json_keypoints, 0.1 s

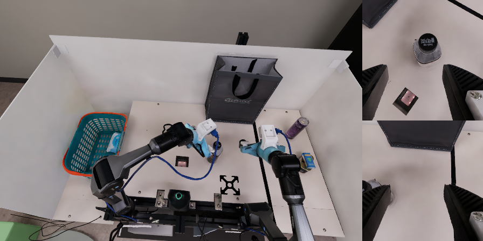R 245 -263 399, 69 6 -72, 9 -100 0, 69. L 245 -61 370, 33 -46 -82, -82 -57 -1, 69. Camera -152 38 1113, 56 2 -83, 6 -100 2
{"right": {"points": [162.3, -270.6, 485.6, 241.4, -218.6, 399.3, 249.5, -307.7, 399.5]}, "left": {"points": [205.6, -6.0, 469.3, 208.6, -86.5, 369.7, 282.0, -35.5, 370.8]}}

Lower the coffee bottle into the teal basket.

{"right": {"points": [152.3, -291.9, 490.5, 240.6, -250.8, 407.1, 236.5, -341.0, 407.2]}, "left": {"points": [214.8, -45.3, 462.8, 211.6, -123.2, 361.3, 286.8, -74.9, 361.1]}}
